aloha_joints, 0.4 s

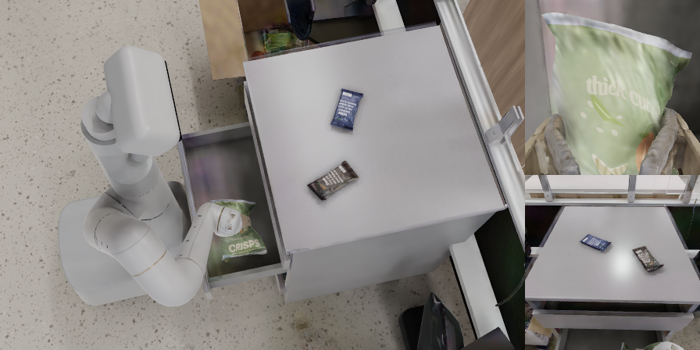R joints -51 30 79 135 -47 36 -27, 247 -121 -309, 14 16 -98, 99 -4 14, 93. Camera 216 -677 1769, 8 32 -94, 97 -23 0
[-0.888, 0.519, 1.381, 2.351, -0.815, 0.623, -0.469, 0.55]

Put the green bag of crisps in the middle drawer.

[-0.849, 0.760, 1.347, 2.356, -1.152, 0.715, -0.239, 0.54]
